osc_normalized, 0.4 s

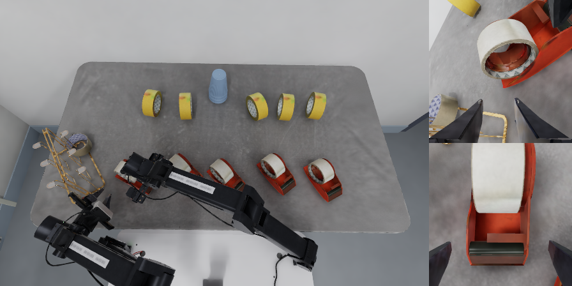R 242 239 80, 21 42 -88, 90 -44 0, 88. L 181 360 101, 85 -13 -52, -50 -52 -69, 28. Camera 0 1 907, 42 -1 -91, 1 -100 1

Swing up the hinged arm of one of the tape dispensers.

[0.047, 0.108, -0.158, 0.006, -0.001, 0.005, -1.00, 0.000, 0.000, 0.000, 0.000, 0.000, 0.000, 0.37]
